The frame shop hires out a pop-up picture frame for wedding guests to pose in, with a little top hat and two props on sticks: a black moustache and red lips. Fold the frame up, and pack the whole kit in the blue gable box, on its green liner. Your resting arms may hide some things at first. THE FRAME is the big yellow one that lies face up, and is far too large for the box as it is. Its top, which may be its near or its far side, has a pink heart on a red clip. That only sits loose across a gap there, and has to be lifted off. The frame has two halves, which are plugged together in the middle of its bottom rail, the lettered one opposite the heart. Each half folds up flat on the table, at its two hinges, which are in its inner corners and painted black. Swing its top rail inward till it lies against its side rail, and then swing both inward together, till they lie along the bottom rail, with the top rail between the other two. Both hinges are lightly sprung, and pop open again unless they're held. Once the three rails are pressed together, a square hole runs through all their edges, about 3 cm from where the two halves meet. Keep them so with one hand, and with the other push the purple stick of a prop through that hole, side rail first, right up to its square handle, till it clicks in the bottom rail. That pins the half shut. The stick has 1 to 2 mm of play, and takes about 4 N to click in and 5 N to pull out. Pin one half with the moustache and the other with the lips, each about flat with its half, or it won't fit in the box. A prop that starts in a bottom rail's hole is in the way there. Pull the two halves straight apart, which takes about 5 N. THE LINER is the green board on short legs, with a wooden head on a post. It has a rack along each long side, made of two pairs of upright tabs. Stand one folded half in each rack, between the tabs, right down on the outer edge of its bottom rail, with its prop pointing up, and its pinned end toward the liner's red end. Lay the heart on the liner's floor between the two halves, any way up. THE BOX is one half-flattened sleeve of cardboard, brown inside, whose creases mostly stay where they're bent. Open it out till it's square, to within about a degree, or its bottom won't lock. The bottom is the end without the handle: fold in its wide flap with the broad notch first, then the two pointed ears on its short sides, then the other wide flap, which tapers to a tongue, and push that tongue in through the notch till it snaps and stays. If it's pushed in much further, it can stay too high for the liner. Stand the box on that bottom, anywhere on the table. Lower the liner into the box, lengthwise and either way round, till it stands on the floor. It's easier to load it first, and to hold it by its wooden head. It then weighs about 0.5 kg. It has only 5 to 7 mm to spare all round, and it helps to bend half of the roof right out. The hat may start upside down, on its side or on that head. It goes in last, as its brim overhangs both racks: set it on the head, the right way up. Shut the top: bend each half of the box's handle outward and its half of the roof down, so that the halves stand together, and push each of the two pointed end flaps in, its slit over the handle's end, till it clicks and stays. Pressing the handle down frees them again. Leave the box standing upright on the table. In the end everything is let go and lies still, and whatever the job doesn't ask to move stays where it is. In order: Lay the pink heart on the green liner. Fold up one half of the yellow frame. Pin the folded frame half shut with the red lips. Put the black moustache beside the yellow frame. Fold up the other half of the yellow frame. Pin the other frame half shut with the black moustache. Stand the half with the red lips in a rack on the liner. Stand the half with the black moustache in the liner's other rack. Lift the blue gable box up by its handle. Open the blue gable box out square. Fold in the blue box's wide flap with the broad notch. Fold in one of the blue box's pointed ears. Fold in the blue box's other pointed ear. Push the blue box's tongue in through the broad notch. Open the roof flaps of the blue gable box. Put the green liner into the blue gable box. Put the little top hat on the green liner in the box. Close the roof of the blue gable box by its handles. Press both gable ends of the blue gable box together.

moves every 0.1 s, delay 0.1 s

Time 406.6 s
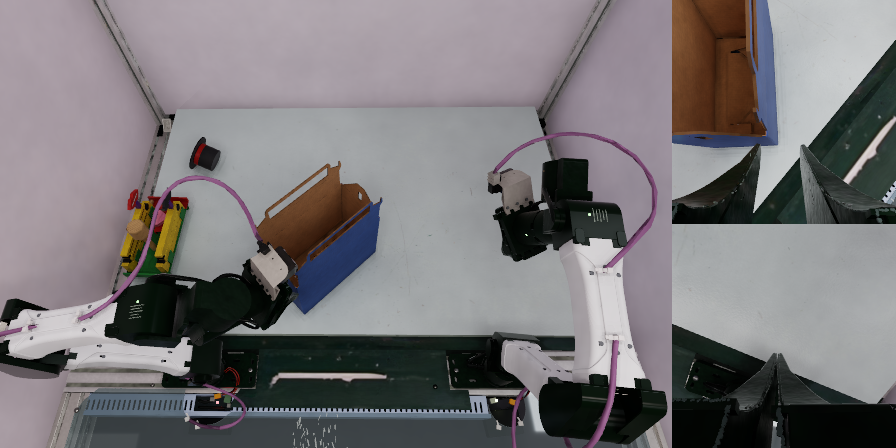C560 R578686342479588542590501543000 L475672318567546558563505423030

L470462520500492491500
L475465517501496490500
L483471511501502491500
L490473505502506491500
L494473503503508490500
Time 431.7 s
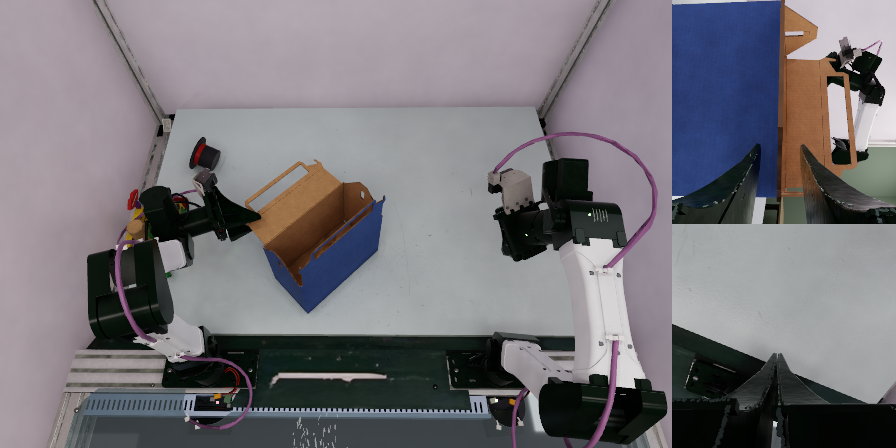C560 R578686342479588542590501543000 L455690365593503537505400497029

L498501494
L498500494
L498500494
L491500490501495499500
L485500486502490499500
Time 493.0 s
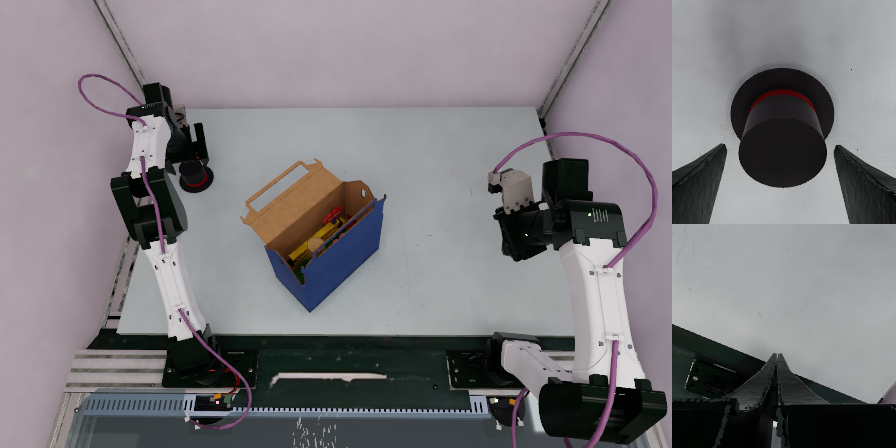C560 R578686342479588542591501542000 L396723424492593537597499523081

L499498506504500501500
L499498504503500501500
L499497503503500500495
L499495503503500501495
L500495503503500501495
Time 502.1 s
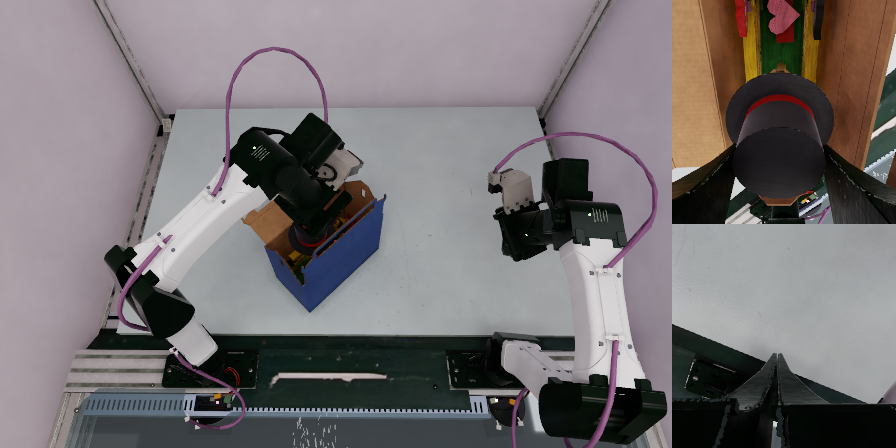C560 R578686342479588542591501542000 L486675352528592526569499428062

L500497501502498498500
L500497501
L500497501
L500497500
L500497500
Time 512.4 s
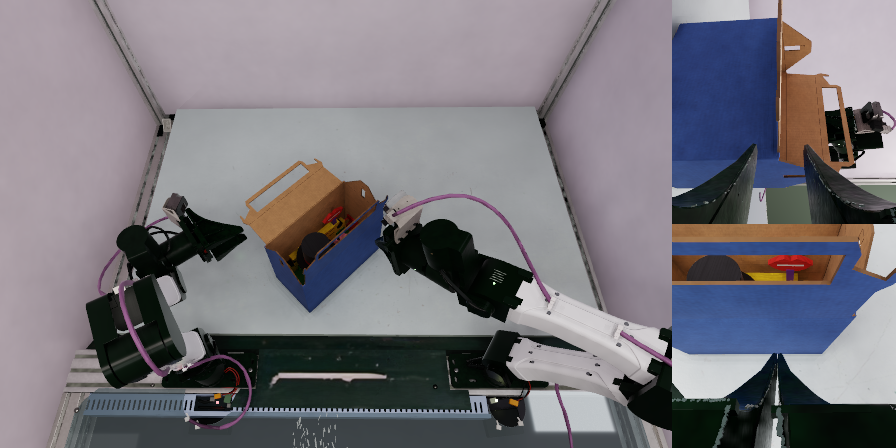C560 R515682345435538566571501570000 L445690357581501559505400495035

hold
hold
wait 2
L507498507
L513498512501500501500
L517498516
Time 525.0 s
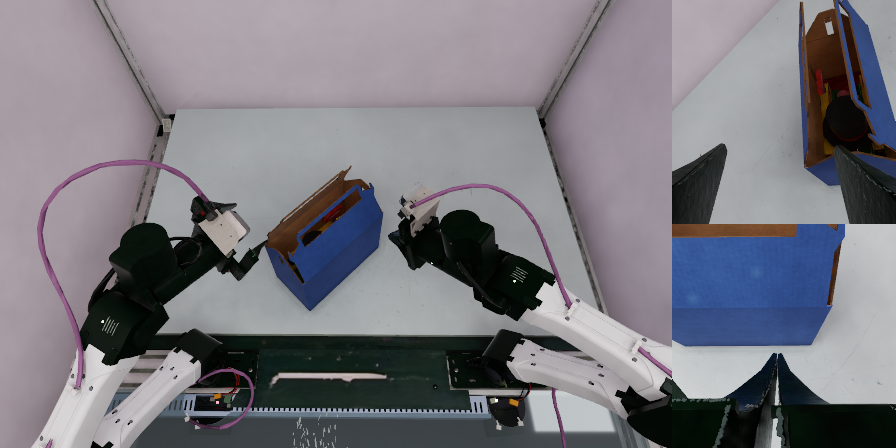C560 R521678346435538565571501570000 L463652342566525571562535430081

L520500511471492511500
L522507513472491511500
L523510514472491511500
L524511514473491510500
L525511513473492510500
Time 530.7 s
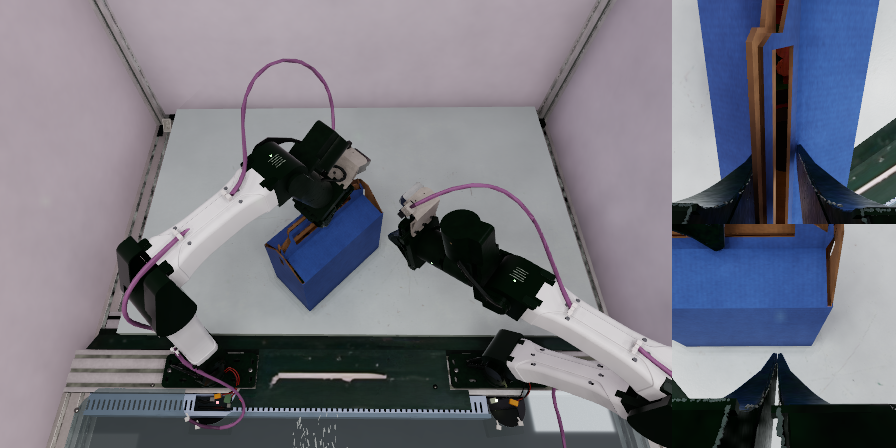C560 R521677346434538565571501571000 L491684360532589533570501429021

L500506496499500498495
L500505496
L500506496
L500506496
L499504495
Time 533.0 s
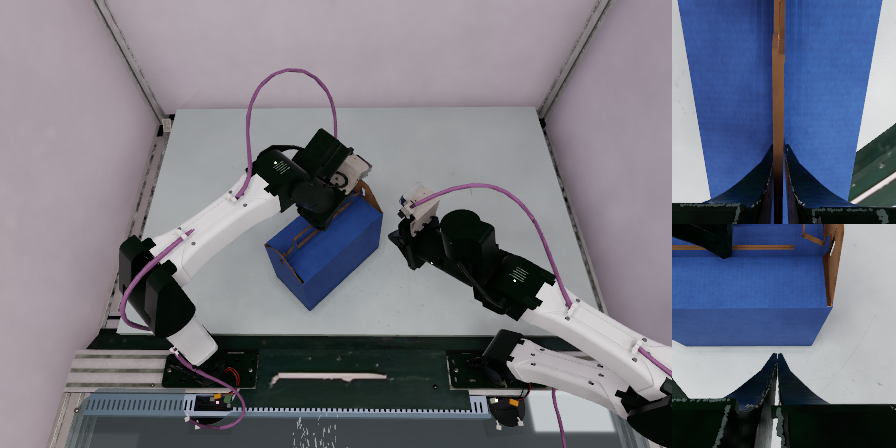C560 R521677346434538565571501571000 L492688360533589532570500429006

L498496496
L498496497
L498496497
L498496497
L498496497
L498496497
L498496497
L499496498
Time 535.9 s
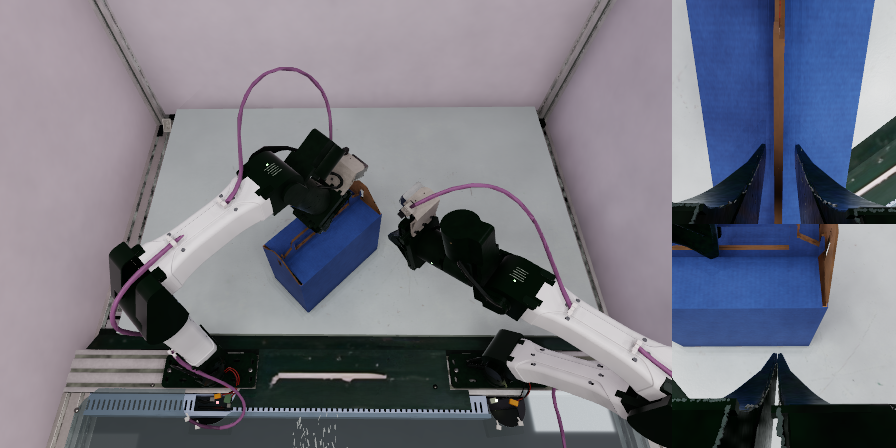C560 R521677346434538565571501571000 L491682358535587534570500429021

L500463499500500499500
L495471494499500500500
L493477492499500500500
L489474489500501499500
L486469486502501497500
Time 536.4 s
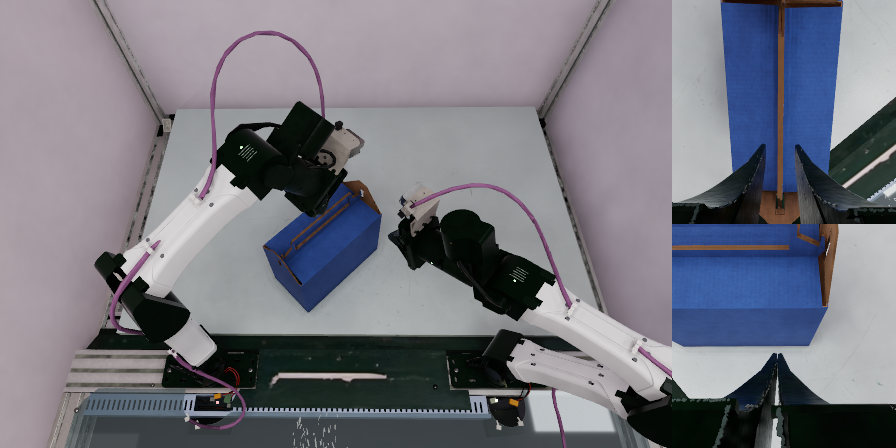C560 R521677346434538565571501571000 L490665357539584538570500429021

L483467484503501496500
R500502510499497499500 L477471478505500494500
R500503519499493498500 L473477475505500494500
R499503525498490497500 L471486474505500494500
R495501527499485497500 L470499474504500495500
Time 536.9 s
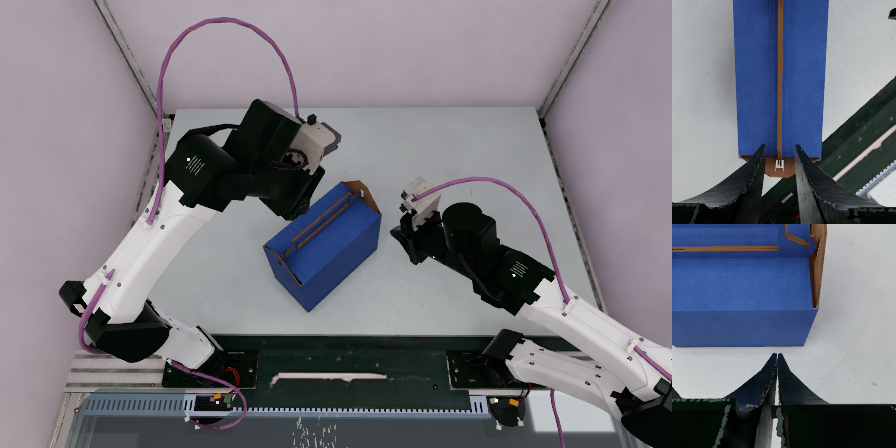C560 R524679353436542564571501570000 L479652346547575546570499429021

R491501527499481496500 L472509476503500496500
R490499526499479497500 L475514479503501496500
R489498529499477497500 L481519484505501494500
R490501530498475496500 L485526488507501494500
R490504527497475495500 L489529492507502494500
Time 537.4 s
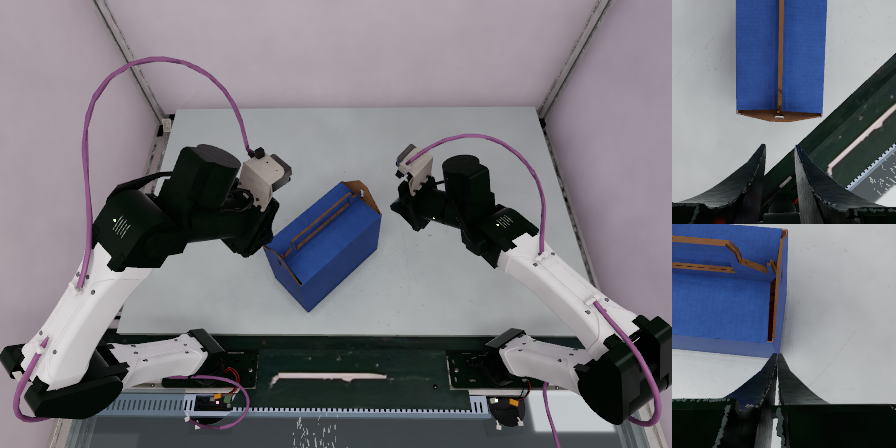C560 R523679368429547553560501580000 L466657334550571549571498429021

R483507521497477496500 L495532498507502493500
R477508515496479496500 L500533504508502493500
R474507510496481497500 L504535507507502494500
R480505505497486498500 L507524509506502495500
R487505496497490499500 L511517514506502495500
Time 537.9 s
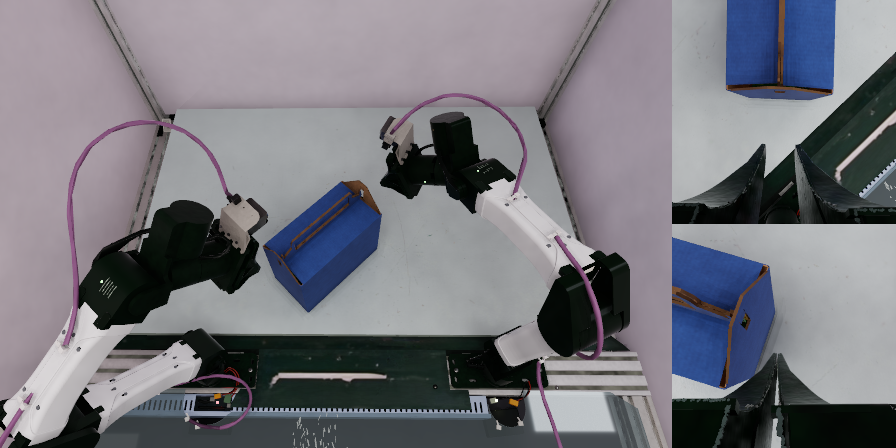C560 R517681381423551539545500589000 L460671328555564553571498429021

R493504489497492499500 L514513517506502496500
R494502488497494500500 L515517517504502497500
R494502489497494500500 L513515516504502498500
R494504489497495500500 L512511514504502498500
R494504489497495500500 L511509513504501498500
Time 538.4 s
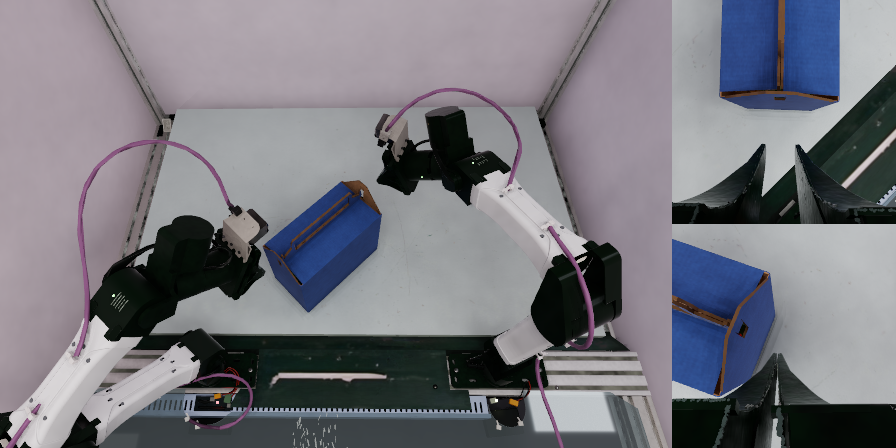C560 R517681381423552536543500591000 L462676330558560555570498429021

R494504490497496500500 L511509513503501498500
R494504490497496500500 L510509512503501499500
R494504490497496500500 L510510512
R494504490497496500500 L509508511
R494504490497496500500 L508506510
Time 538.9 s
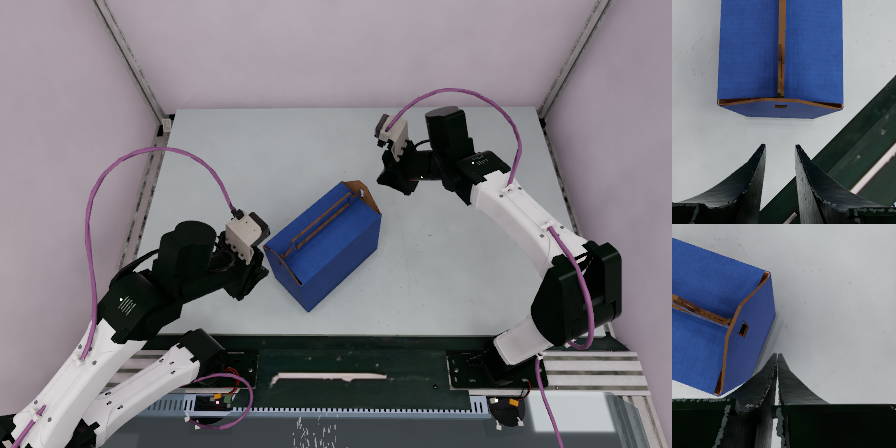C560 R517681381423552536542500591000 L463679331559558557570498429021

R495503491497496500500 L508503509
R497503493498497500500 L507503509
R499502496 L507504508
R499501498 L506504509
R499501498 L506505508
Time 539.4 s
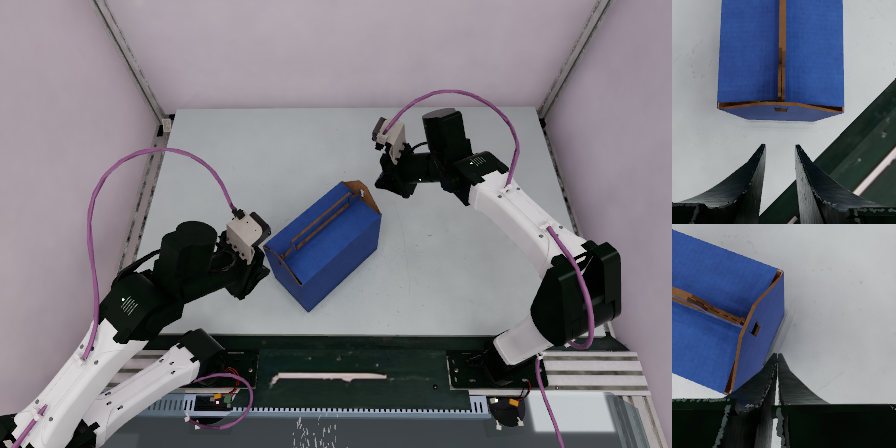C560 R515682379421553533539502592000 L463679332559557557570498429021

L506505508
L506505508
L506504508
L506504508
L506504508
L506504508
L506504508
L506504508
R496500495 L510504512
R491500490 L514504517
R488499488 L518503520
R488498489 L520504523
R492498492500504500500 L520502523
R493498493500505500500 L520499523
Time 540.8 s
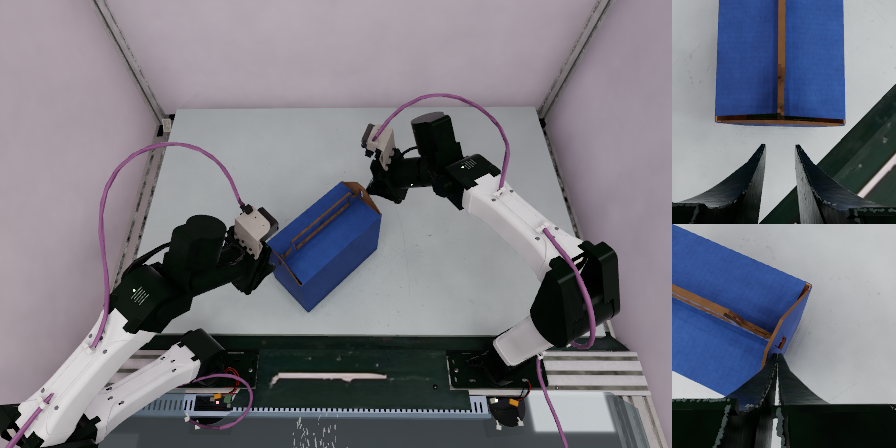C560 R510682375420553529535502594000 L467680335559558556569498428021

R496497495500504501500 L516498519
R496498494501504501500 L515496519503499498500
R496499495501504502500 L514496518503499498500
R496500494501504501500 L515497519502499498500
R498498497501504501500 L515497519
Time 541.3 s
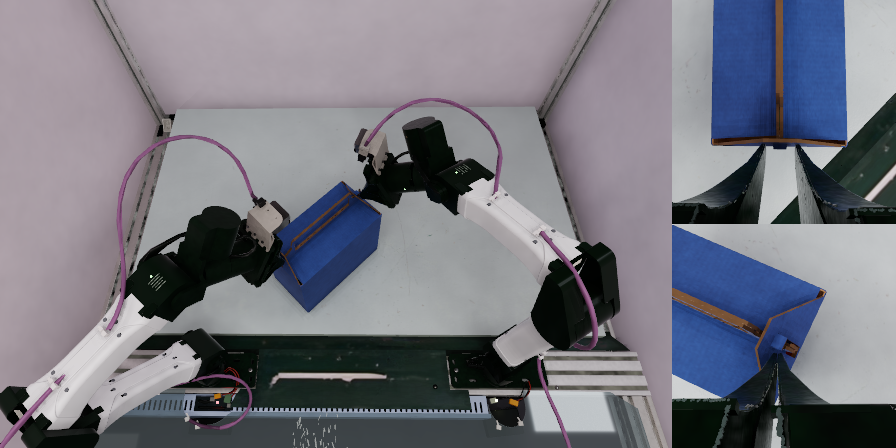C560 R507683372421554529535502593000 L470681338559559555569498427021

R500498498501504501500 L516497519502499498500
R501498498500504501500 L516496518503499498500
R502499498500504501500 L515496517503499498500
R502499498500503501500 L513496515503499498500
R502499498500503501500 L510496513502499498500
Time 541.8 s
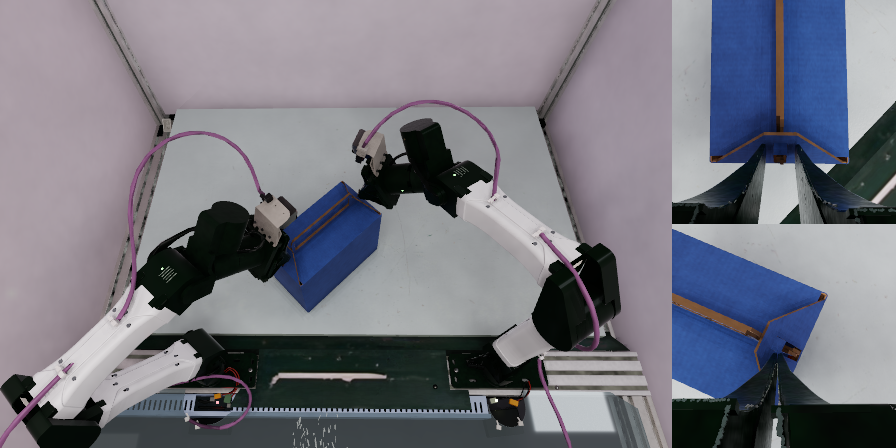C560 R507682373421553530537501593000 L472682340559559554569498427021

R502499498500503501500 L509496512502499498500
R502499497500503501500 L508496511
R502499497500503501500 L508497511
R502499498500503501500 L508497511
R502499498500503501500 L508497511
R502499497500503501500 L508497510
R502499498500503501500 L508497510
R502499498499503501500 L508497510
R502499498499503501500 L508497511
R502499498499503501500 L508497511
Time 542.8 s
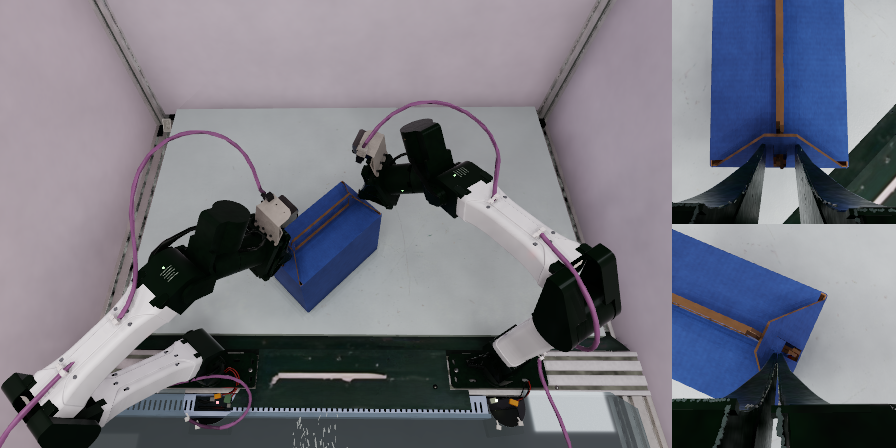C560 R507682373421553530537501593000 L473682341560559555569498427021

R502499497499503501500 L507497509
R502499497499503501500 L507497508
R502499497499503501500 L507497509
R502499497499503501500 L507497509
R502499497 L507497509
R502499497 L507497508
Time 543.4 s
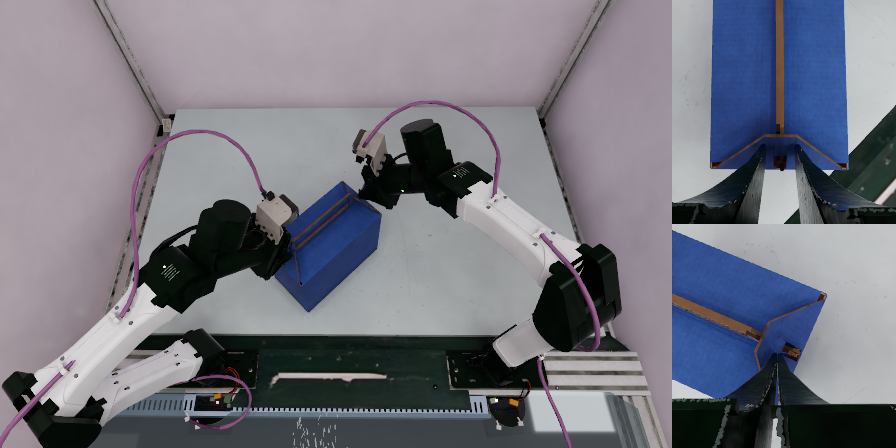C560 R507682372421553531538502593000 L473682341560559555569498427021

R501500498 L507497509
L506497509
L506497509
L507497508
L507497508
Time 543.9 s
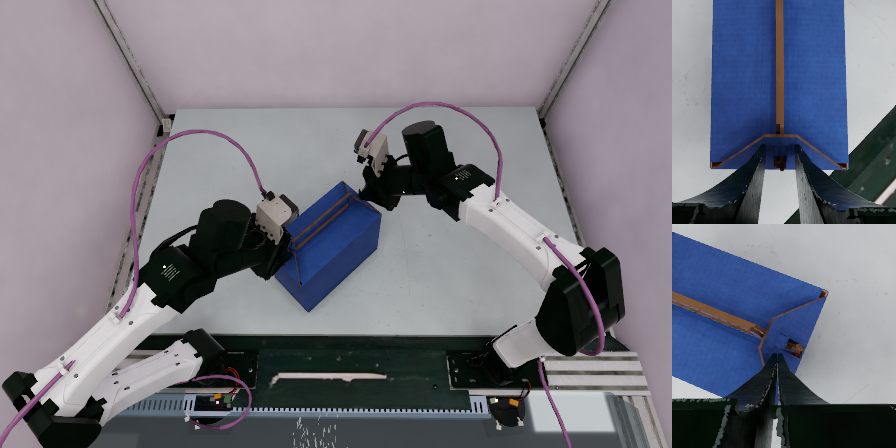C560 R507682372421553532539503592000 L473682341560559555569498427021

R510498506 L496494498
R520496512 L485490489
R522495513 L482490485
R528490513 L476486479501499501540
R529483511502498500500 L474485477499500502540
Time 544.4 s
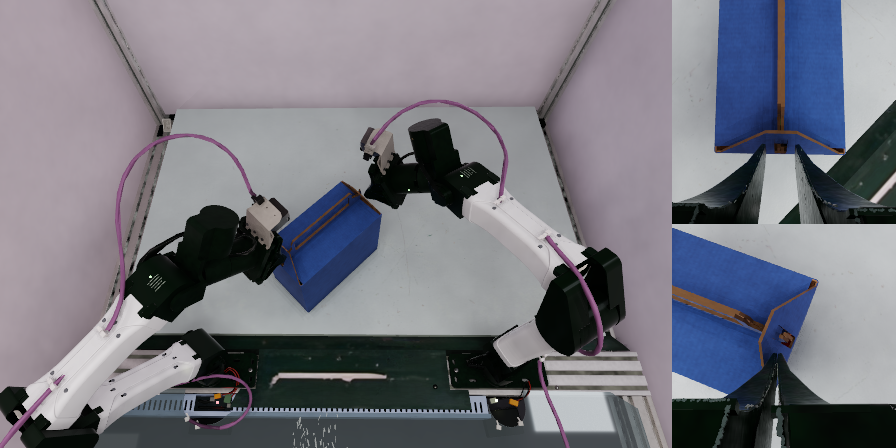C560 R513683374422554533542504591000 L469678337561555558570499428032

R524480509503496500500 L478488480498500503540
R523474507504496501540 L478487481497500503523
R521474503504496501540 L481488481497502504519
R521475502503496501540 L482487482497502504509
R518476500503496501540 L486490485497502504500
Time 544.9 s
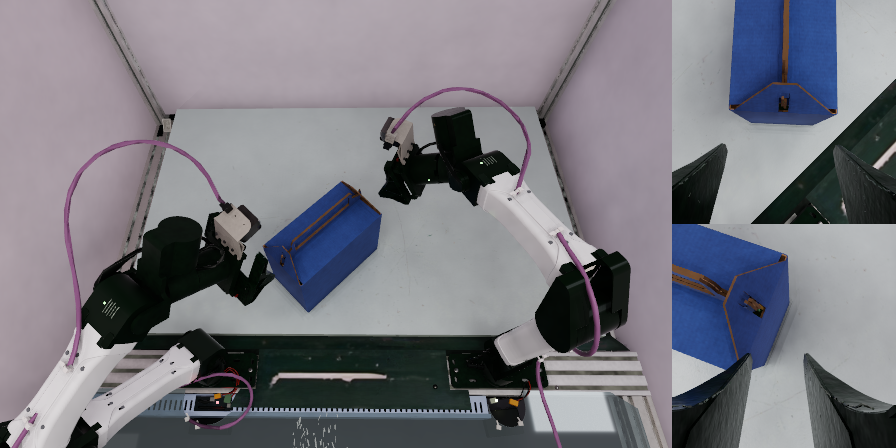C560 R521679376423554532541505591041 L460669330560553560571499430081

R516475499504497501540 L492497489497503504500
R514477499504497501528 L496502494497503503500
R513478498504497501506 L499505498497503503500
R512478499504497501500 L500503500498502502500
R511479500504497501500 L502502500499502502500
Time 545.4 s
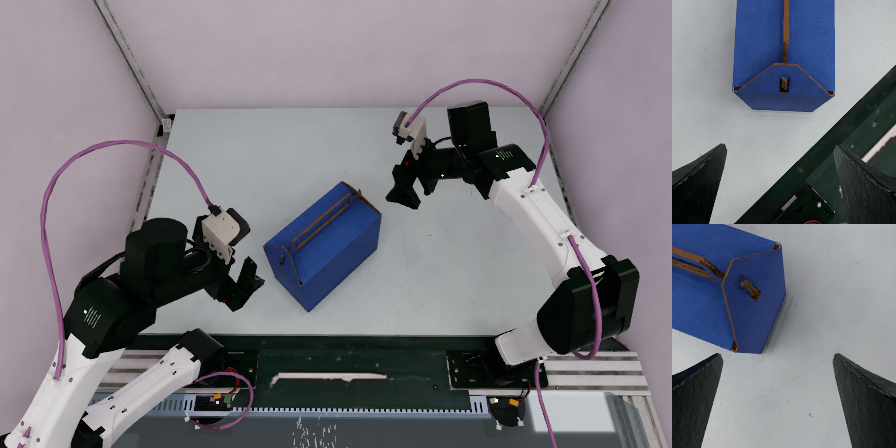C560 R525675376422554532540505591082 L458668327559556558571499429081

R511479500504498501500 L502501501
R511479500504498501500 L502501501
R510480500504498501500 L501501502
R508482501504498501500 L502501502
R505484501504498502500 L501501502
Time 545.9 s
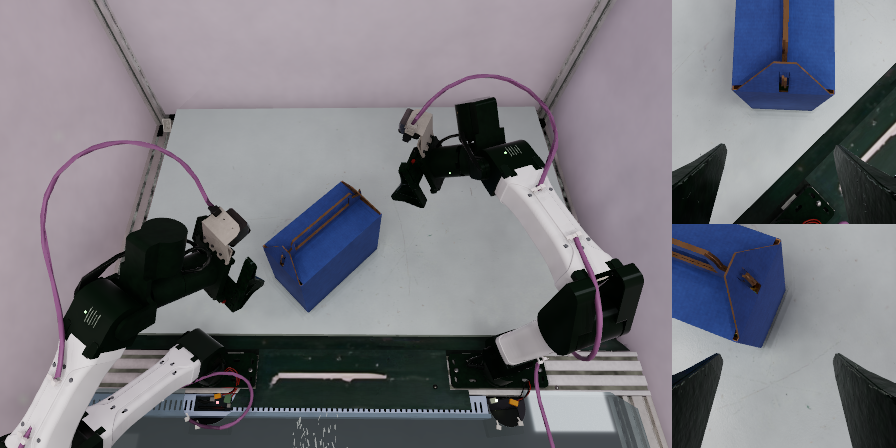C560 R528673375422555532540505591082 L458668327559556558571499429081

R504485501503498502500 L502501502
R504485502504498502500 L501501502
R504486502504498501500 L502501501
R504485502504498501500 L501501502
R504485502504498501500 L501501502
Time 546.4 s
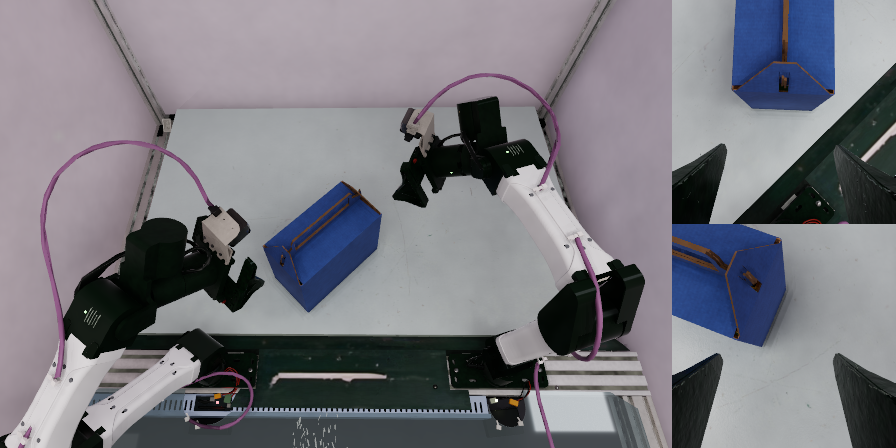C560 R528673375422555531540505591082 L458668327560556558570499429081

R504485503504498501500 L501501502
R504486503504498502500 L501501502
R503486503504498502500 L501501502
R504486503504498502500 L500501503
R503487503504498501500 L501501502
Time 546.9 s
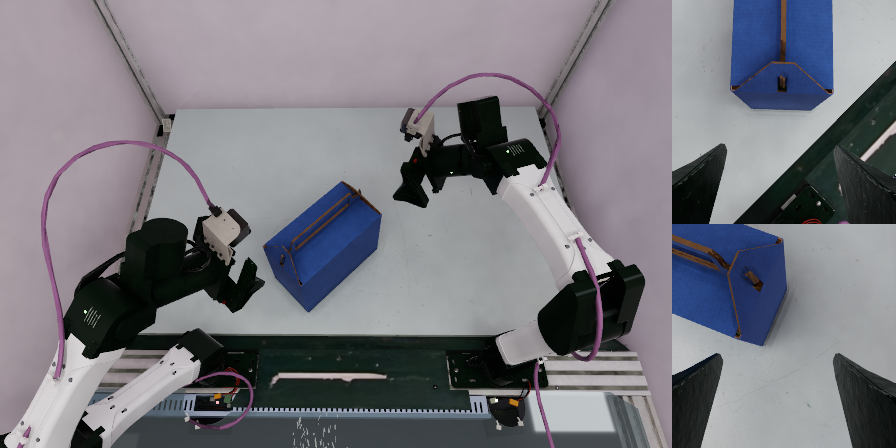C560 R528673375422555531540505592082 L458668327560556558570499429081

R504487504504499501500 L501501502
R503487504504499501500 L501501502
R504487504504499501500 L501501502
R504487504504499501500 L501501502
R505487504504499501500 L501501502
R505487504504499501500 L501501502
R505487504504499501500 L501500502
R504487504504499501500
R504487504504499501500
R503488503503499501500
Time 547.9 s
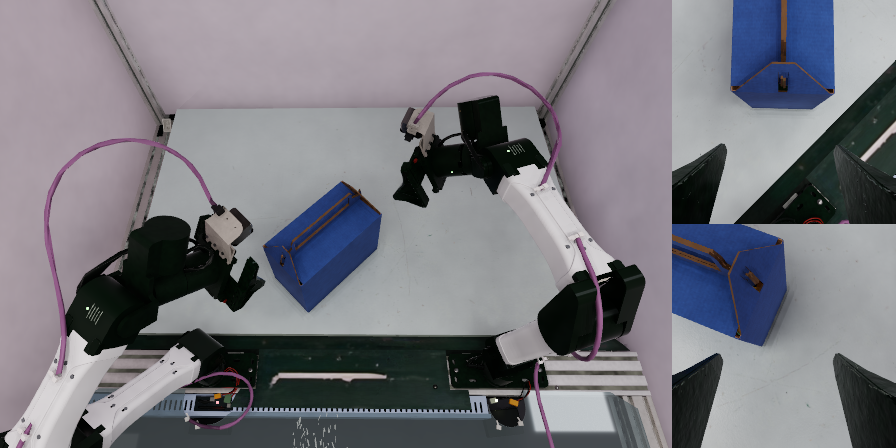C560 R528672375422554531539504592082 L458668327559557557570499428081

R502490502502499501500
R502491502
R502491502502499501500
R502492502
R502492502
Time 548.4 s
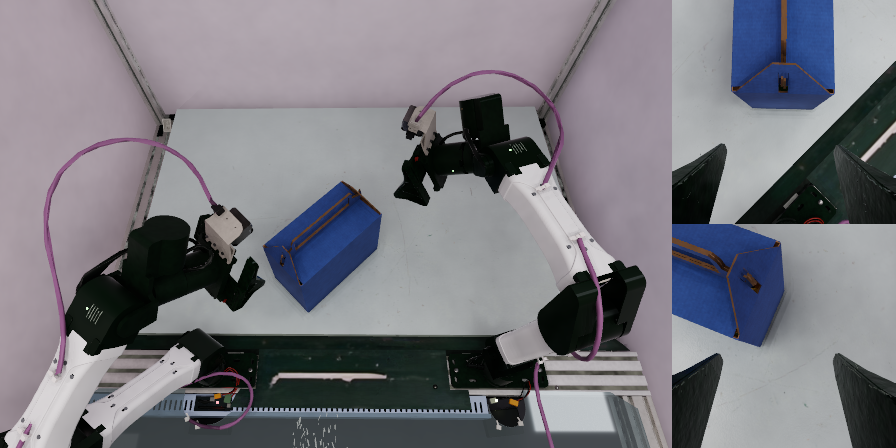C560 R528671375422554531539504592082 L458668327559557557570500428081

R502492502502499501500
R502492502502499501500
R501493502
R501496501
R501496501
R501496501
R501496501
R501496501
R501496501
R501496501
R501496501
R500496501
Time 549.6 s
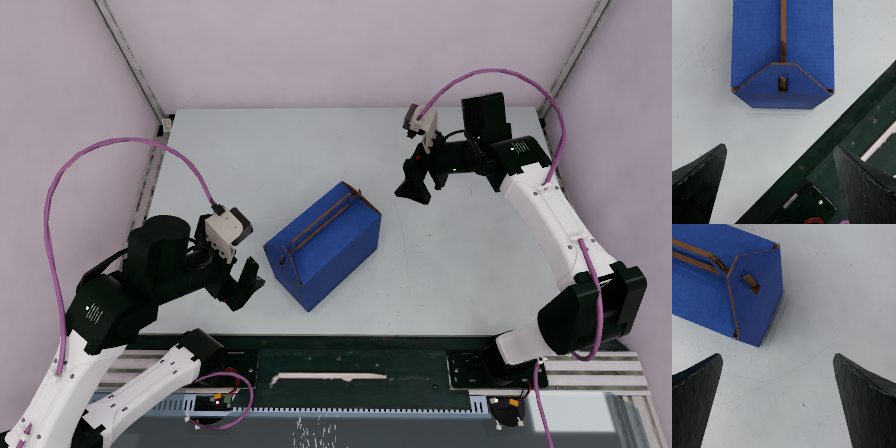C560 R529670375422553532539503592082 L458668327559557557570499428081

R500497501
R500498501
R501498501
R501498501
R501498501
R500498501
R500498501
R500498501
R500498501
R500498501
R500498501
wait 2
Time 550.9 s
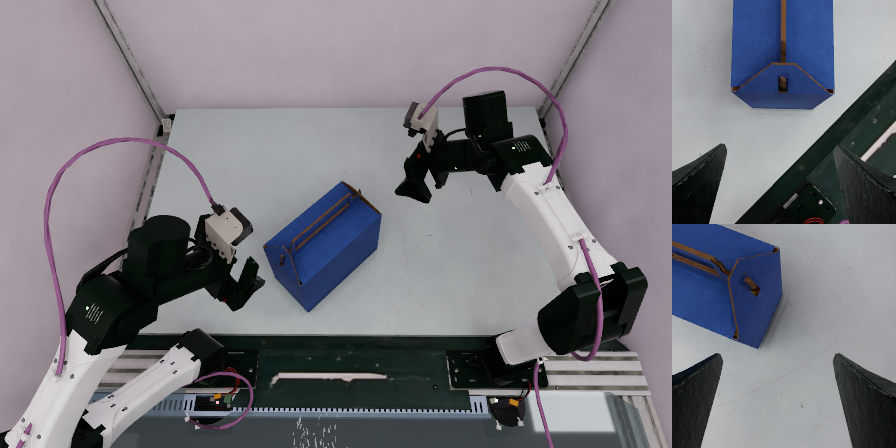C560 R529669375421553532539502592082 L458668327559557557570499428081

hold
hold
hold
hold
hold
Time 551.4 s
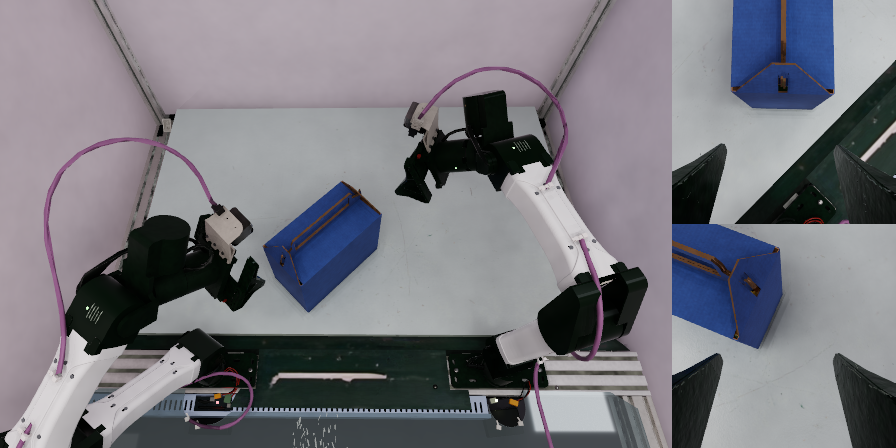C560 R529669375421553532539502592082 L458668327559557557570499428081

hold
hold
hold
hold
hold
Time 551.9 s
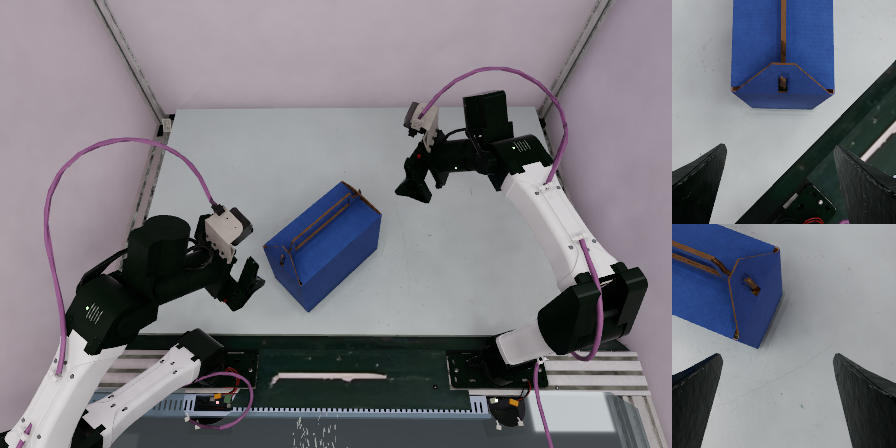C560 R529669375421553532539502592082 L458668327559557557570499428081

hold
hold
hold
hold
hold
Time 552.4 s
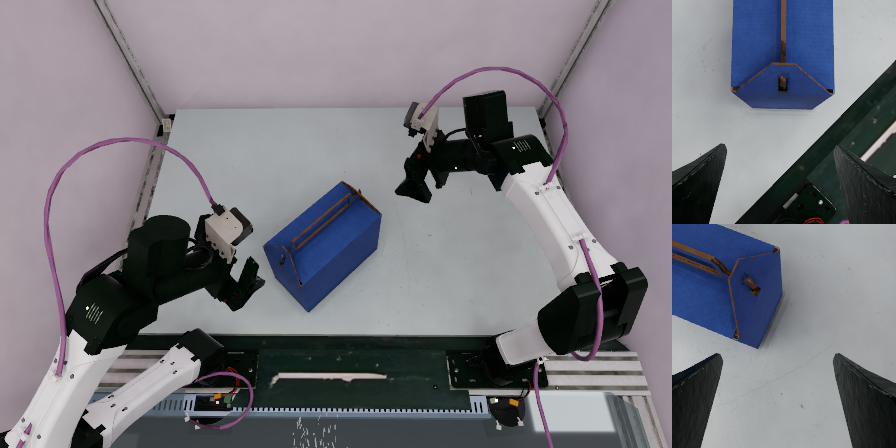C560 R529669375421553532539502592082 L458668327559557557570499428081

done
